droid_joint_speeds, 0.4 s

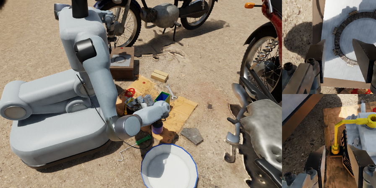R joints -52 42 -17 88 6 20 -72, 200 -98 177, -38 72 -58, 89 46 0, 29. L joints 119 -25 -73 -99 -157 22 -74, 229 573 275, 0 0 -100, 97 -26 0, 32. Camera -20 -871 1109, 24 66 -71, 94 -35 0

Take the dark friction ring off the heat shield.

[-0.05, 0.22, -0.10, -0.12, -0.19, -0.05, 0.18, 0.73, -0.02, 0.02, 0.29, -0.07, 0.11, -0.19, 0.22, 0.73]
